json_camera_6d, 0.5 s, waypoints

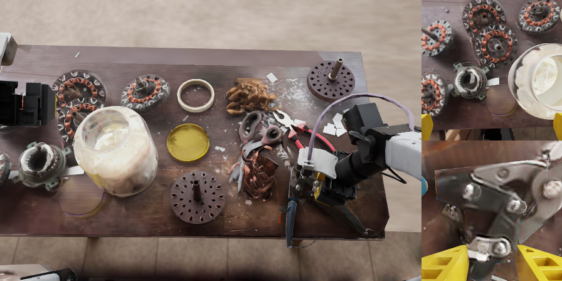R 247 105 830, -34 43 84, 26 -81 52, 35. L -315 -56 589, 0 -1 100, 100 3 0, 94. Camera 808, -1 -46 -89
{"right": {"position": [0.247, 0.105, 0.830], "rotation": [-0.904, -0.392, -0.170, 0.256, -0.815, 0.520], "gripper": 0.035}, "left": {"position": [-0.315, -0.056, 0.589], "rotation": [0.031, -0.999, -0.012, 1.000, 0.031, -0.004], "gripper": 0.094}}

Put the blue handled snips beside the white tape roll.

{"right": {"position": [0.245, 0.045, 0.787], "rotation": [-0.900, -0.381, -0.211, 0.255, -0.854, 0.453], "gripper": 0.000}, "left": {"position": [-0.315, -0.056, 0.589], "rotation": [0.031, -0.999, -0.012, 1.000, 0.031, -0.004], "gripper": 0.094}}
